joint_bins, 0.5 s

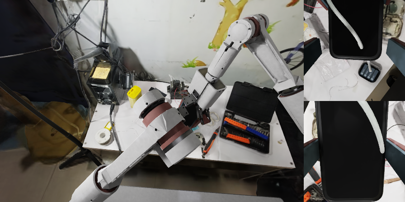R joints 148 -100 -123 -62 40 113 -76, 450 13 83, -13 20 -97, 87 49 -1, 74. L joints -97 -103 149 -120 15 114 10, 416 65 104, 35 -17 -92, -84 -49 -22, 78. Camera 191 102 583, 54 7 -84, 7 -100 -4

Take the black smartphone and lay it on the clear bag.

128 128 128 128 128 128 128 201 120 131 96 135 83 124 128 255
